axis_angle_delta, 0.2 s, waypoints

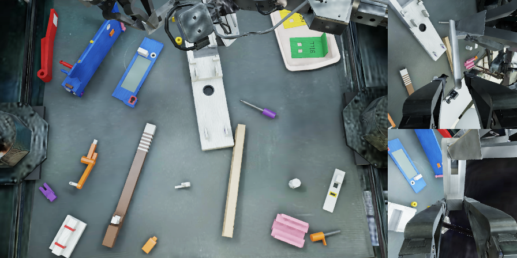R 182 26 289, 28 72 -63, 65 35 68, 20. L 139 79 306, -23 -61 -76, -28 -70 65, 20. Camera -199 8 874, 24 0 -97, -4 -100 -1

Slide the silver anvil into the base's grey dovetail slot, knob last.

right position: 0.0 0.0 0.0; rotation: -0.08 0.82 -0.57 0.1; gripper: 0.0
left position: 0.1 0.1 0.2; rotation: -0.81 -0.09 0.58 0.3; gripper: 2.1
